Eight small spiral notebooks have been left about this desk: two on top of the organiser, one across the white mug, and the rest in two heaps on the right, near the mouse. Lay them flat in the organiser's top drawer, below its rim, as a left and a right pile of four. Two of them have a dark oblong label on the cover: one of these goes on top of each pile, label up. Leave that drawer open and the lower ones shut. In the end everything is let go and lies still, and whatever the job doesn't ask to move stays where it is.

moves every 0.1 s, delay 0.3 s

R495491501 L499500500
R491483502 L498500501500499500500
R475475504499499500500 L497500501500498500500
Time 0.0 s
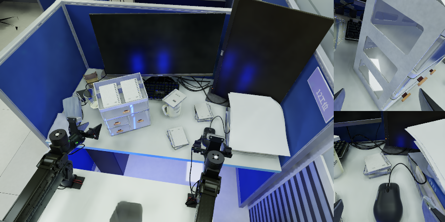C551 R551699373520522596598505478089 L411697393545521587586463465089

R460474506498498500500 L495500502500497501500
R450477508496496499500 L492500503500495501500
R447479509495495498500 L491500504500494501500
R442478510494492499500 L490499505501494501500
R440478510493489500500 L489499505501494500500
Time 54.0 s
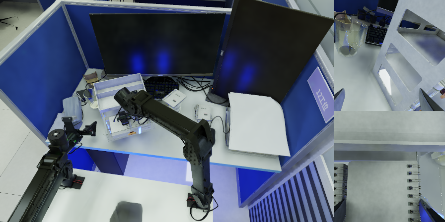C551 R466683393492586550595490531081 L403698396531522592591464478089

R500500500500499500514
R500500500500500500508
R500500500500500500506
hold
hold
hold
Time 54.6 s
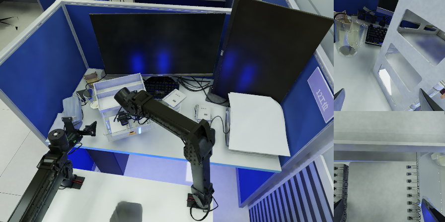C551 R466683393492586550594491531087 L403698396531522592591464478089

R500488500
R500476500
R502473499
R504478498
R519484504
R532488510
R551492517498503499500
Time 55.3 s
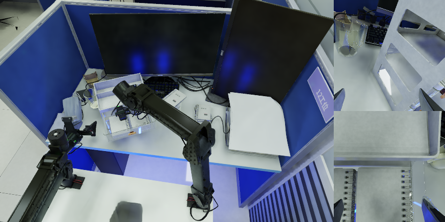C551 R466674393490585552595492531088 L403698396531522592591464478089

R561496519498505500500
R564505520497508501500
R563510520497509501500
R560518519497510502500
R559522519498512502500
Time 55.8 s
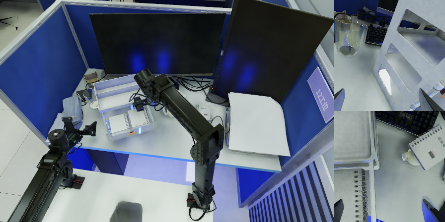C551 R488669400495587550597492524088 L403698396531522592591464478089

R555529520498512502500
R553534521498513503500
R549539521498512503500
R546543523498512503500
R543547525498510502500
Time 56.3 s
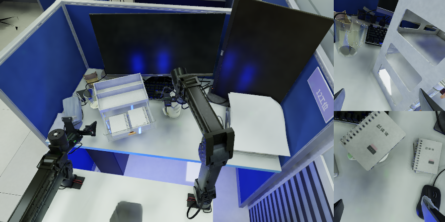C551 R519680409503589545600495503088 L403698396531522592591464478089

R542548527499508502500
R538548529500504501500
R535547530500502501500
R524538525
R516530521
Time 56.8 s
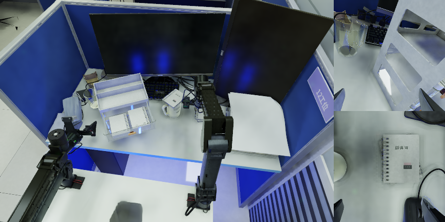C551 R542702419509591540599497484088 L403698396531522592591464478089

R505514514
R501504507
R499500503
R499500502
hold
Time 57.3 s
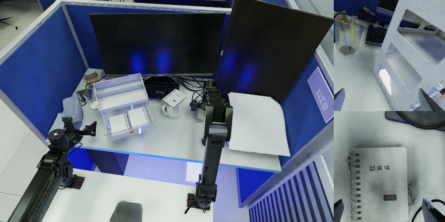C551 R552717428510591539598497482088 L403698396531522592591464478089

hold
hold
hold
hold
hold
hold
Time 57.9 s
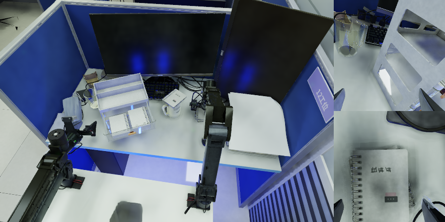C551 R552717428509591540598498483088 L403698396531522592591464478089

R499505506
R499510512500499500500
R498513510
R498513507500498500500
R498510504
R499509502
R499509501
R499510499
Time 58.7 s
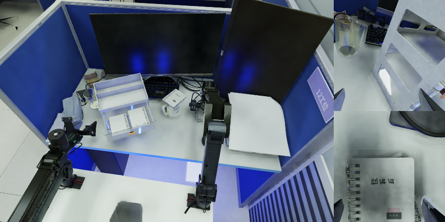C551 R552722432508591540599498484088 L403698396531522592591464478089

R499507498
R499503499
R499501499500500500483
R499502498500500500483
R499502498500500500490
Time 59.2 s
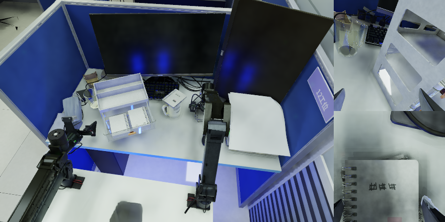C551 R552725432508591540599498484088 L403698396531522592591464478089

R499501499500500500491
R499502498499500500491
R499493498
R499483497
R499473486
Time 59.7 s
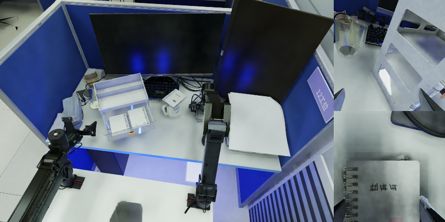C551 R552725433508591541599498484081 L403698396531522592591464478089

R499465478
R492460464501497500490
R485459454500495500490
R473456454500493500490
R466455459500491500490
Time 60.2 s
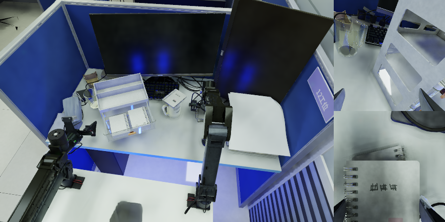C551 R550714424508591540599498485081 L403698396531522592591464478089

R461457464500490499490
R459458467499489499490
R455458473499489499490
R454457476500489499490
R451460479499489499490
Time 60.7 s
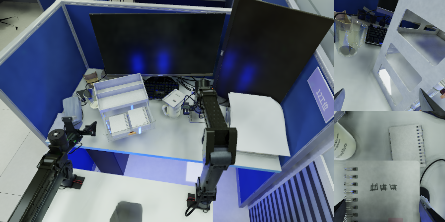C551 R535695407502591542600498500081 L403698396531522592591464478089

R449462481499490498490
R446467485499491498490
R445472487499492498490
R444477489499494499490
R442481490499496499490
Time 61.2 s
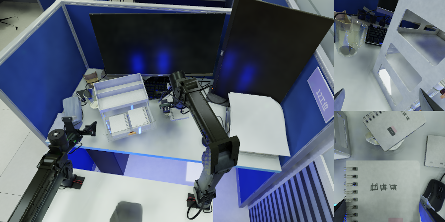C551 R508675398493591542597497522081 L403698396531522592591464478089

R442492491
R443500492500501498490
R457505493
R470507493
R489502497501503499490
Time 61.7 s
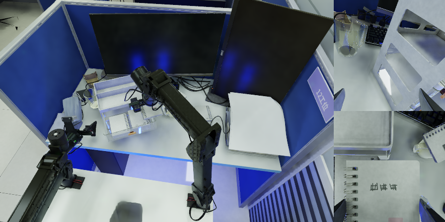C551 R477667393489591540594496534081 L403698396531522592591464478089

R498498501
R504496503
R504497502
R504498502
R504498502
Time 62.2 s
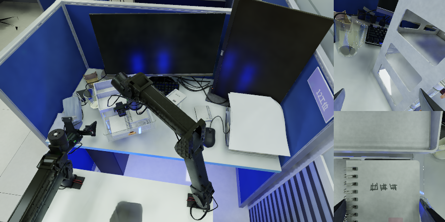C551 R465669391490591539594496533081 L403698396531522592591464478089

R503498501
R501498501
hold
hold
hold
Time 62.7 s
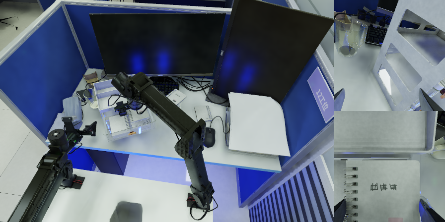C551 R466669391492591540595495532081 L403698396531522592591464478089

hold
R499508502
R497514505498500500490
R497520505
R496524503
R496522500
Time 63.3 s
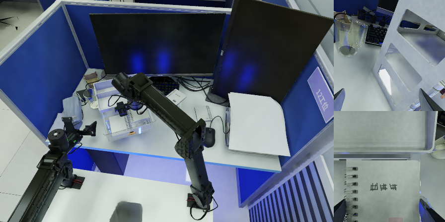C551 R466671392493591540595494531081 L403698396531522592591464478089

R496514501501499503490
R496505501501499503490
R497501500
R498500499
R498500498
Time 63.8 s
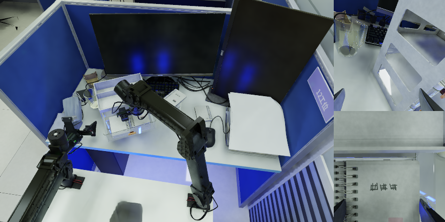C551 R466681393493592539595494531081 L403698396531522592591464478089

R499500498
R499500498
R498500499
hold
hold
hold
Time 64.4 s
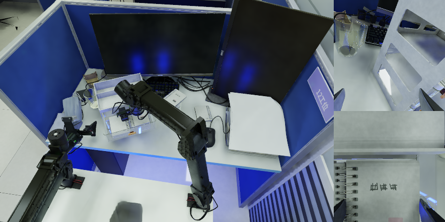C551 R466681393492592539595495531081 L403698396531522592591464478089

hold
R500500499500499500514
R500500499500499500508
R500500500501500500506
hold
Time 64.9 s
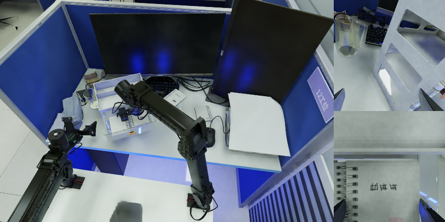C551 R466681393492592539595495532082 L403698396531522592591464478089

hold
hold
R501488501
R501478501
R504476501
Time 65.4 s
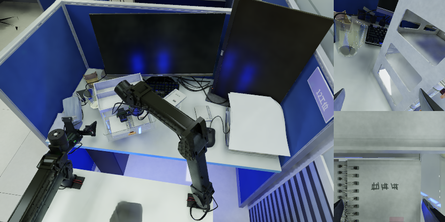C551 R466681393491592539595496532088 L403698396531522592591464478089

R509483500
R526488507498501498500
R542490513
R557495518499502499500
R562500518
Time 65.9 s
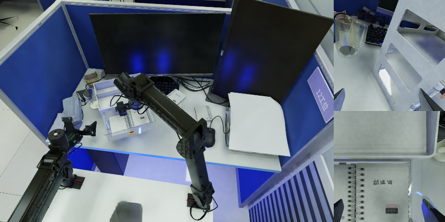C551 R467671394490591540595496532088 L403698396531522592591464478089

R561511519499502501500
R559518519500502501500
R555526519501503502500
R552531518501503502500
R549537519501503502500
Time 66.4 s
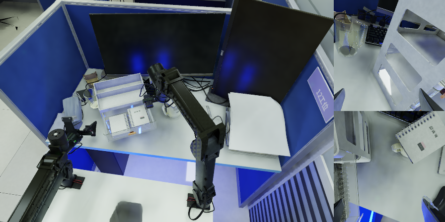C551 R497672402494592539597495525088 L403698396531522592591464478089

R546540520502504502500
R544542523502504502500
R542542525502503502500
R542544528502502502500
R542545528502501502500
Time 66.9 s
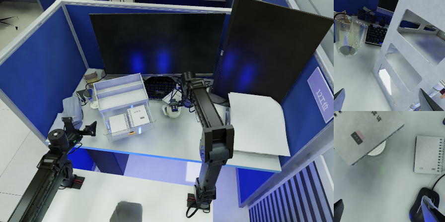C551 R527692410498592539599496514088 L403698396531522592591464478089

R540542531
R538541532501499502500
R526533527
R516526522
R505513514
